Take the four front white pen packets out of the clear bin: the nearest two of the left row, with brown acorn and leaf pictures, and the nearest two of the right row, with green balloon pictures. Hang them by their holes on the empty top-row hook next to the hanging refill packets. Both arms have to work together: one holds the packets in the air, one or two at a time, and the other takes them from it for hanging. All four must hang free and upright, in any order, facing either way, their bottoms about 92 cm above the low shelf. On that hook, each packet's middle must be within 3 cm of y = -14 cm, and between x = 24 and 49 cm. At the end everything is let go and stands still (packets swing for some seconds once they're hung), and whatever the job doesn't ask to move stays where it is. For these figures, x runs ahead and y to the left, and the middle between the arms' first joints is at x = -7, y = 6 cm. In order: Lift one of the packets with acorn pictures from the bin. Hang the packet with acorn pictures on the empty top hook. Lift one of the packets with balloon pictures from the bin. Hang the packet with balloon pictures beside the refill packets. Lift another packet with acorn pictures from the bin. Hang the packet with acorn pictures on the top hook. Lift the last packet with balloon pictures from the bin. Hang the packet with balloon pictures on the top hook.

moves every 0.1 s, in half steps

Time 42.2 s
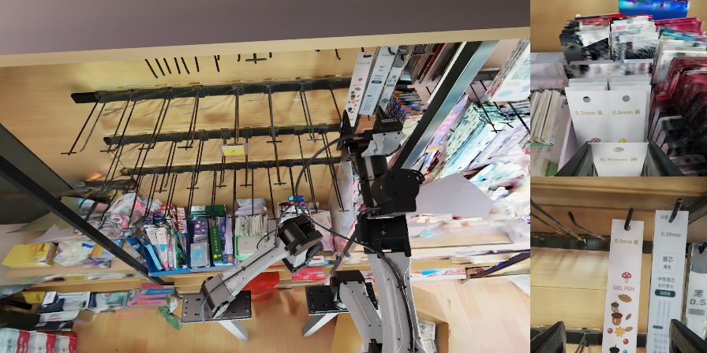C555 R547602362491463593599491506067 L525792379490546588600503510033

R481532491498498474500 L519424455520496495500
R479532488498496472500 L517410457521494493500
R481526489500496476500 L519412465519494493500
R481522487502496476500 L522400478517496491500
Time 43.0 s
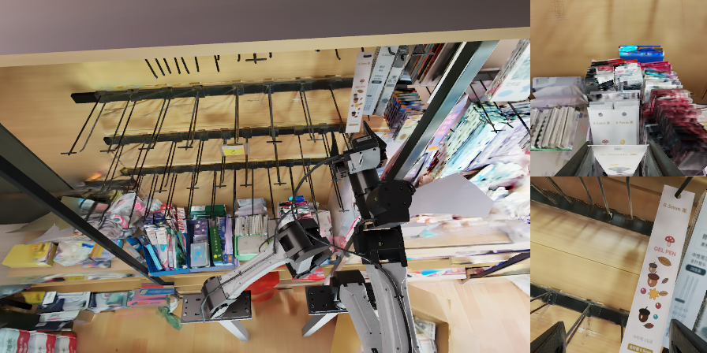C555 R542614360480470593594466509067 L527770368489539592599505509033

R481526487504496474500 L511386489507498488500
R481522487504496474500 L509384485505498484500
R483522487504496476500 L507384480501500482500
R483524487504496476500 L508384476500502478500
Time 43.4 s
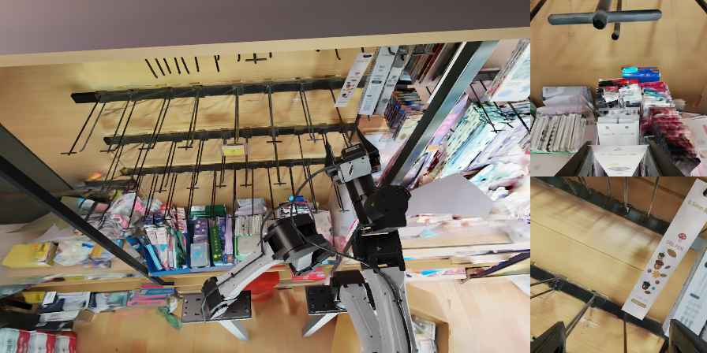C555 R540618359475472593589455510067 L526755366490540591599503510033

R487518489503496482500 L511410483500502478500
R485518489503496480500 L507416482500502472500
R485520489503496480500 L497416480500504472500
R483524489504496478500 L492404477500504468500
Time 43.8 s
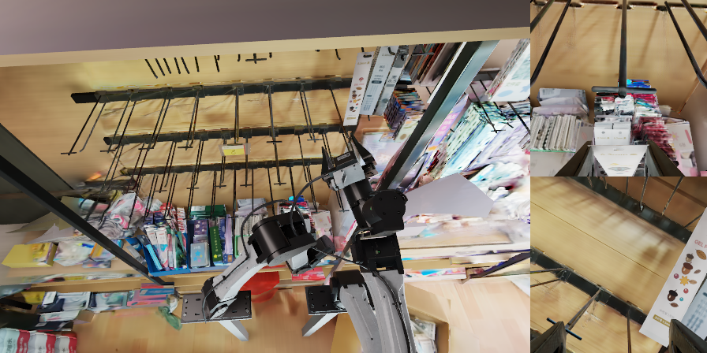C555 R537622358471474592584447511067 L525743364494542591599494509033

R487518489503496482500 L499418484500504472500
R487518489505496482500 L495422484500502470500
R487520489505496480500 L487422481500502470500
R485522489506496478500 L481408481501500464500
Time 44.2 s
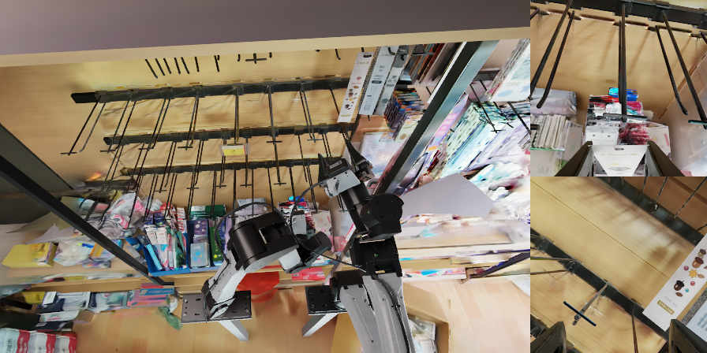C555 R536626357467476591578439512067 L524731361501543590598482508033

R487514489505496484500 L489422487502500468500
R487516489505496482500 L487424487504502466500
R487520489505496480500 L479426484502502468500
R485524487506494478500 L475414486503502464500
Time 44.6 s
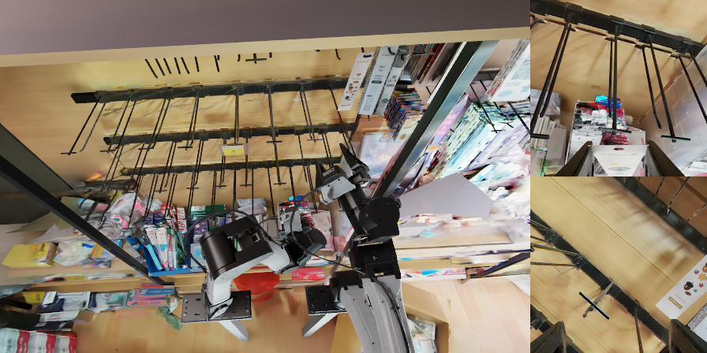C555 R534629356464477590573433512067 L522721359507541591595470506033

R483528487508494476500 L477404490505500456500
R481530485508492474500 L473408490505502454500
R483526487508494476500 L475428488503502462500
R481524487510494475500 L475428488503504462500
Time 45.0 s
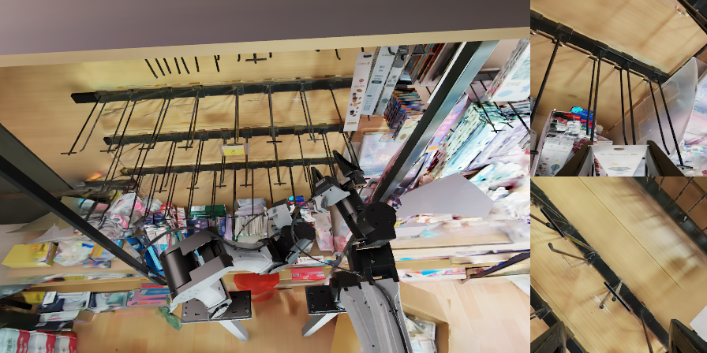C555 R531635354458480589563423512067 L518704359516535592586448505033

R479528486510492473500 L475426488503506458500
R483524489508494476500 L477436488503506462500
R483524487510494477500 L479434488501506462500
R483526485510492475500 L477434486499508462500
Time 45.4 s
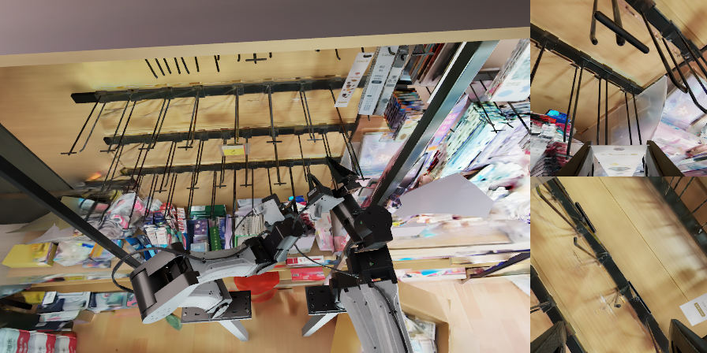C555 R528640353453483586552416512067 L514693358524530592575434502033

R485524487510494479500 L481440489501508464500
R483524487510492477500 L483434487501510458500
R483528487512492475500 L481436485499512460500
R485524489512494479500 L485442487499510464500
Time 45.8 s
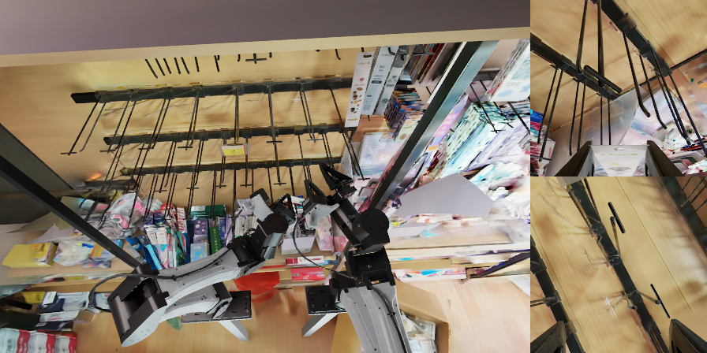C555 R526645352448485584542410510067 L510682357530524592561421501033

R483526487512492479500 L487432487499512458500
R483526485514492477500 L489424487497514456500
R487518487512494479500 L493422487499514458500
R485520487512492479500 L497410488501516454500
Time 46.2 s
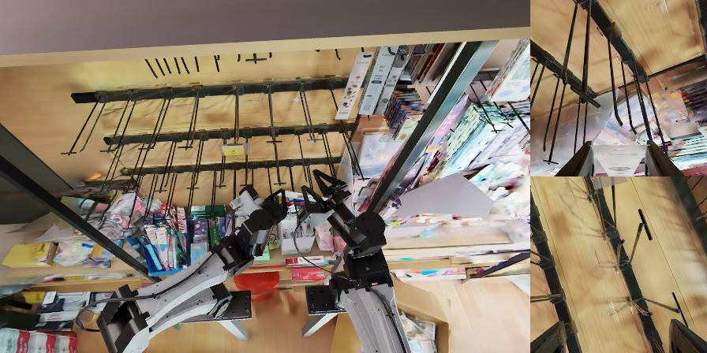C555 R524650350444488582531405507067 L506674356537521591547412501033

R485520489512492479500 L495416488499516458500
R485524489511492481500 L493418485499516460500
R489514489509494487500 L501430486500514466500
R491510489509494489500 L503440486500514470500
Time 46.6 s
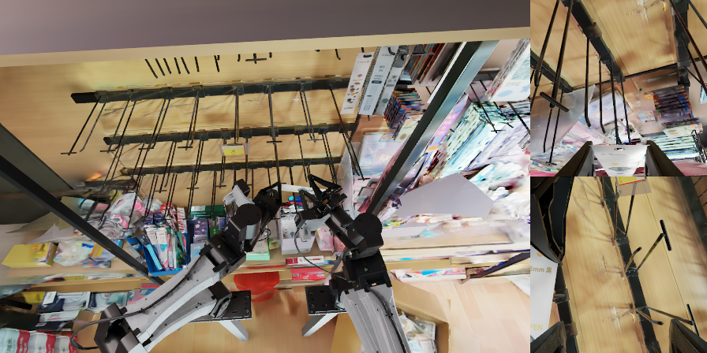C555 R522654350440490580523403505067 L504666356542516589534406501033

R493506491509496491500 L501448486500512474500
R493510491507496490500 L497444488502510474500
R492508493507496492500 L497444488502510476500
R494504494507496492500 L497450488502510478500
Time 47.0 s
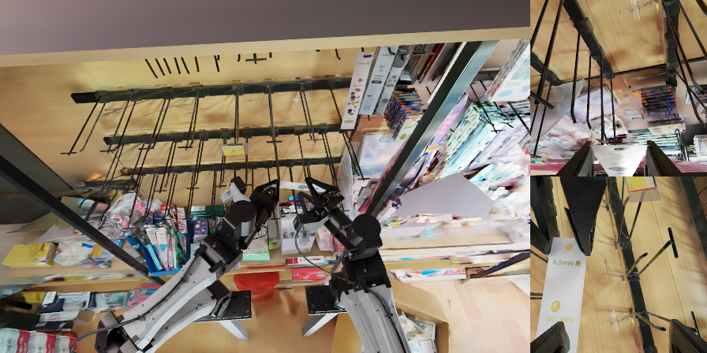C555 R521655349439491578518402502067 L504662355546515587527404502033

R494506494506496494500 L499452486501510480500
R494502494506496494500 L499452486503508480500
R494504494506496494500 L499452488503508480500
R494498494506496496500 L497456488503506482500
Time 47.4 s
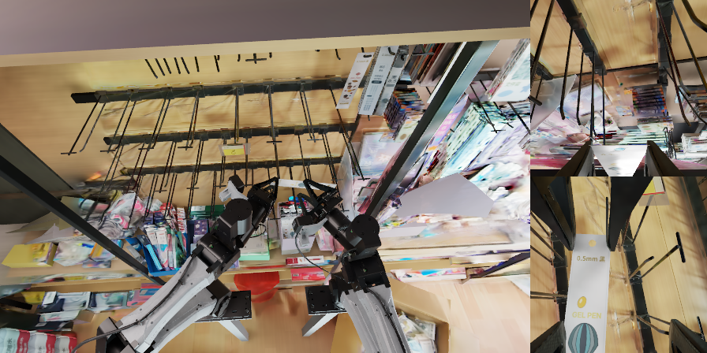C555 R520658349437492577514401501067 L503659355549513586520402503033

R496498494 L499462488505506486500
R498494494 L501466488505506488500
R498492494 L499468490505504490500
R498492496 L499470490505504490500
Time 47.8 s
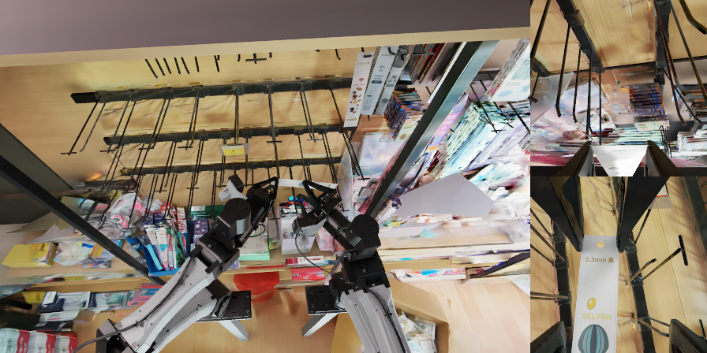C555 R520658348436492577513401501067 L503658355550513586519402504033

R500492496 L499470492505504492500
R500494496 L499470492507502492500
R500496498 L499474492505502492500
L500486494
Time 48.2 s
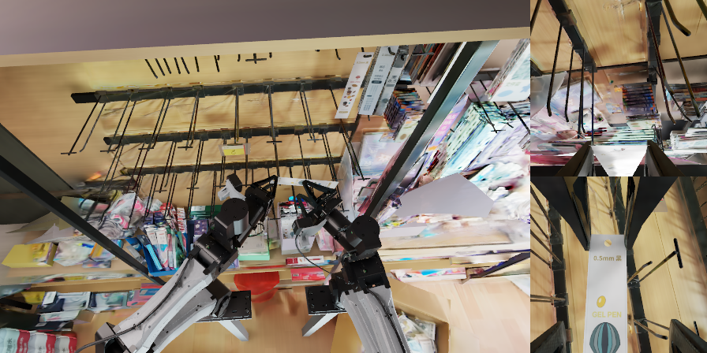C555 R520657348436491576513401499067 L503655354551510585516401502033

L502492496
L502496498
L502496498
hold
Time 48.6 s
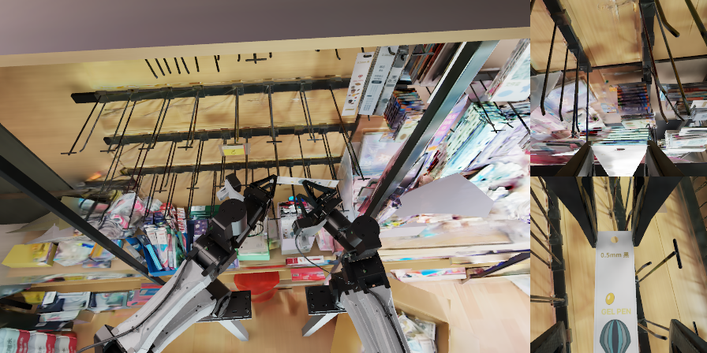C555 R520657348436491576513401499067 L502654353551508585514401501033

hold
hold
hold
hold
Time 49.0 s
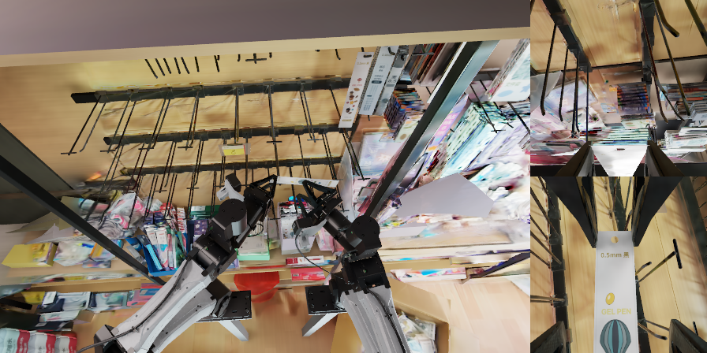C555 R520657348436491576513401499067 L502654353551508585514401501033

hold
hold
hold
hold
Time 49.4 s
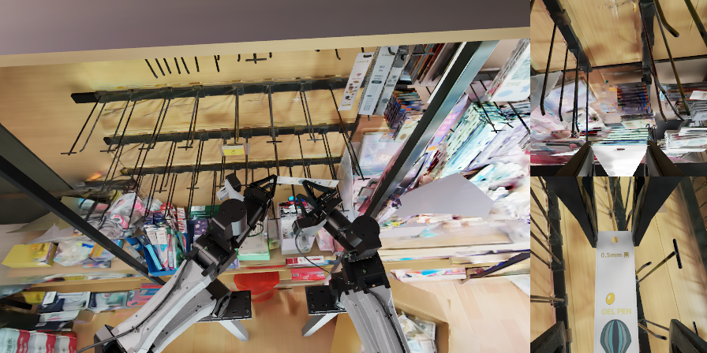C555 R520657348436491576513401499067 L502654353551508585514401501033

hold
hold
hold
hold
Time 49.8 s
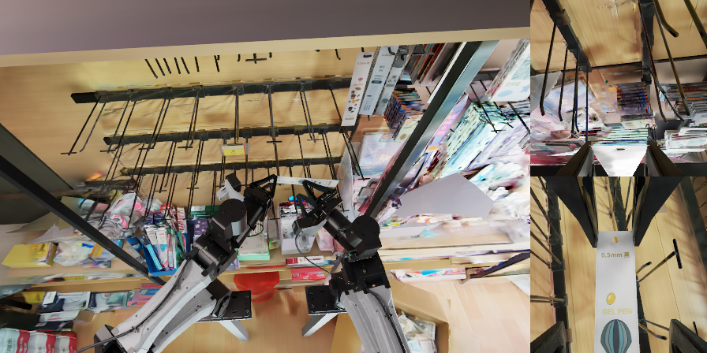C555 R520657348436491576514401499067 L502654353551508585514401501033

hold
hold
hold
hold
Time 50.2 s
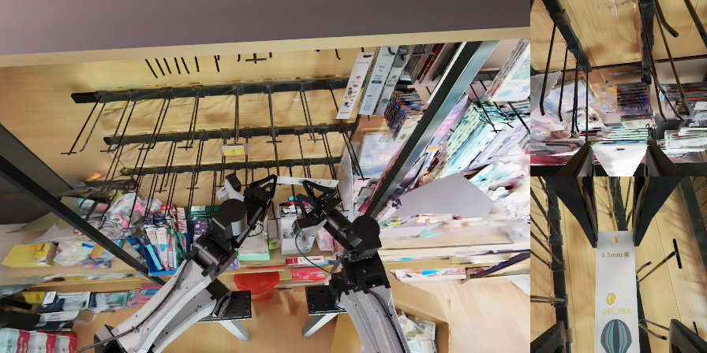C555 R520657348436491576514401499067 L502654353551508585514401501033

hold
hold
hold
hold
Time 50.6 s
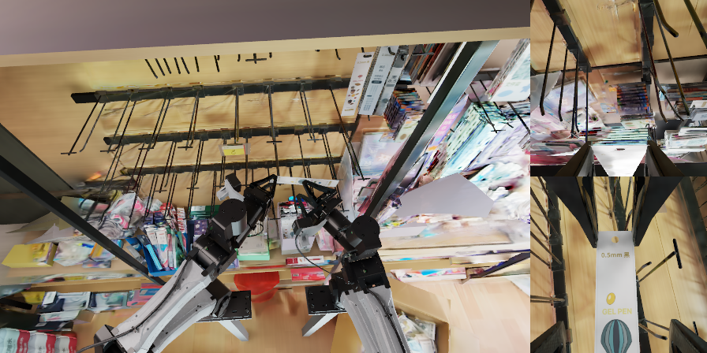C555 R520657348436491576514401499067 L502654353551508585514401501033

hold
hold
hold
hold
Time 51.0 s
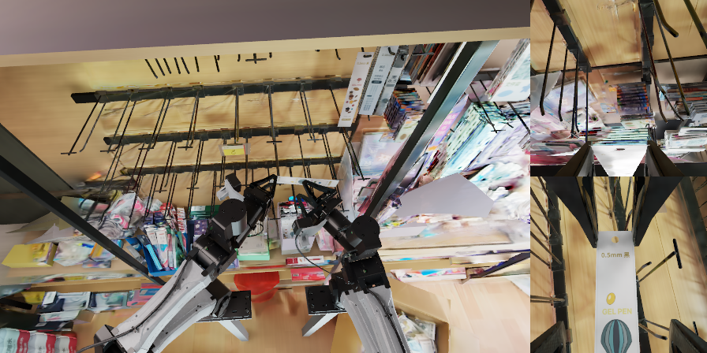C555 R520657348436491576514401499067 L502654353551508585514401501033

hold
hold
hold
hold
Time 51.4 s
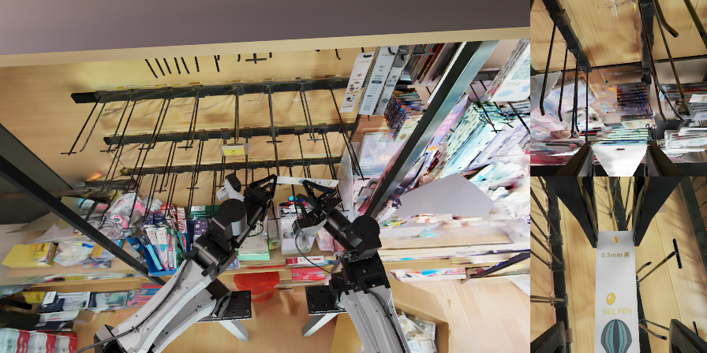C555 R520657348436491576514401499067 L502654353551508585514401501033

hold
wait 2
R489498513
R482498523
R480502529
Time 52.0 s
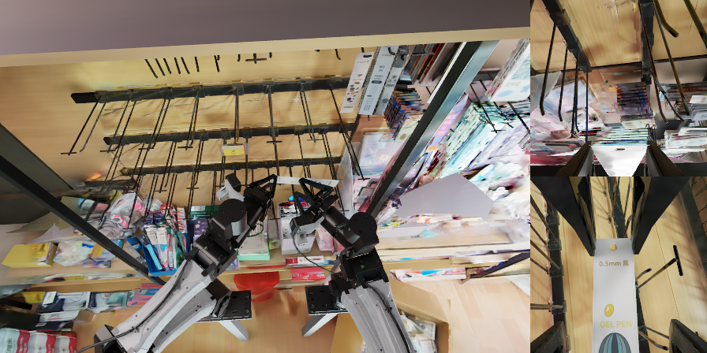C555 R517657350434490574514401500067 L502654353551508585514401501033

R492502524496504498500
R495498520498506498500
R495488516
R493482516504504500500
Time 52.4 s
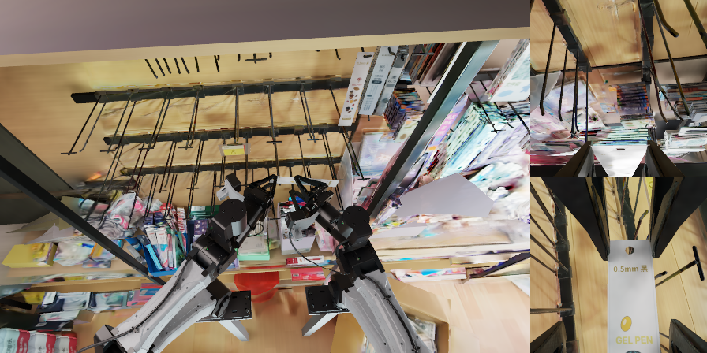C555 R515659353434494575513401504067 L502654353551508585514401501033

R497480516506506500500
R497478514506504500500
R495476514506504500500
R495476512506504500500
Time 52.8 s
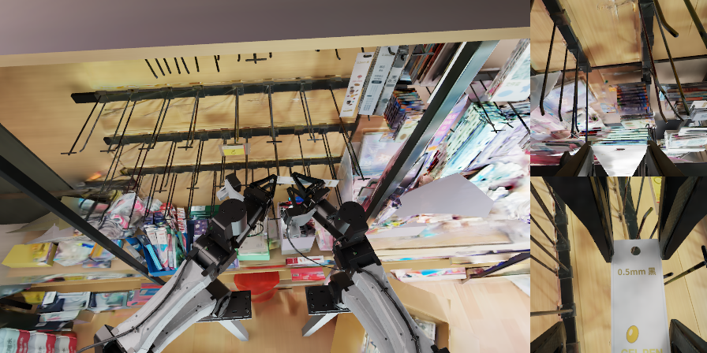C555 R513660355434494575513401504067 L502654353551508585514401501033

R498474506508504501500
R504472502508504501500
R504472500508504501500
R504472498508504501500
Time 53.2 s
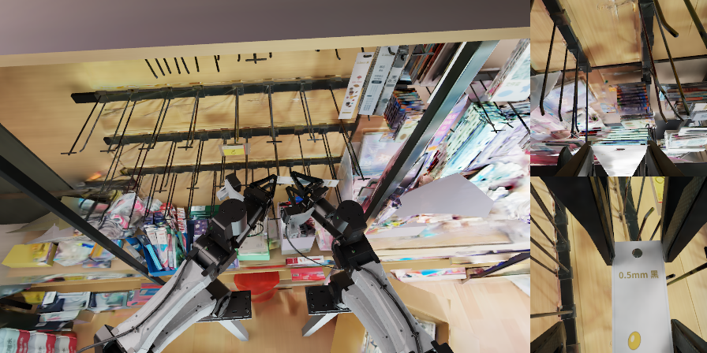C555 R513660356434494575513401504067 L502654353551508585514401501033

R504472498508504501500
R504478498506502500500
R502488498
R502494498
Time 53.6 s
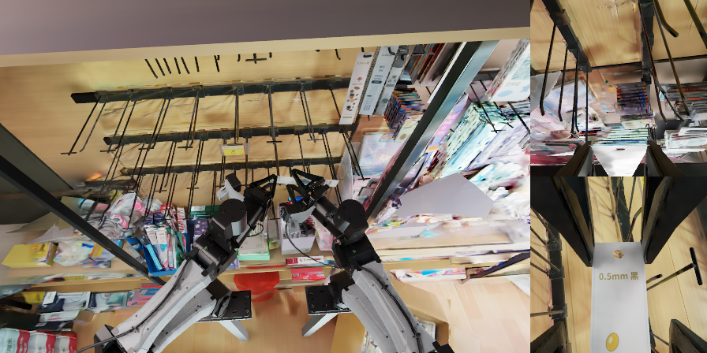C555 R513656356435492575514401501067 L502654353551508585514401501033

hold
hold
hold
hold
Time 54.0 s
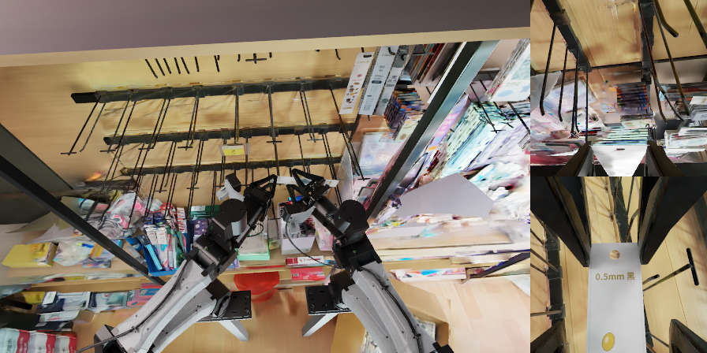C555 R513656356435491575514401501067 L502654353551508585514401501033

hold
hold
hold
hold
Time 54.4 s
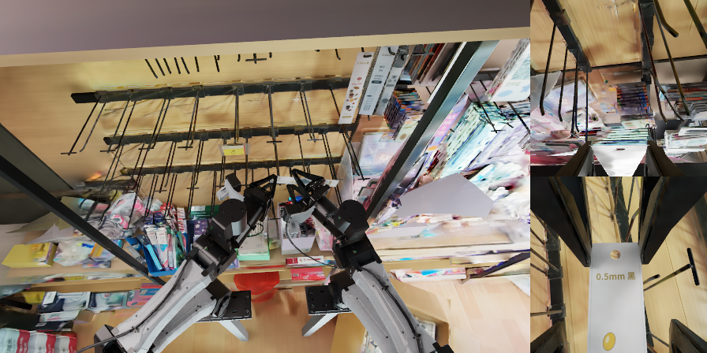C555 R513656356435492575514401501067 L502654353551508585514401501033

hold
hold
hold
hold
